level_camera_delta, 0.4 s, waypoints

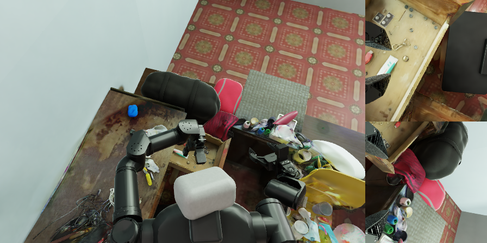R 377 1078 367, -24 59 77, 95 -1 30, 92. L 36 1245 363, -15 98 -14, -98 -17 -14, 43. Camera 1198, -1 91 42, 100 1 0

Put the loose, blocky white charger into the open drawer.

L492405507489556500501
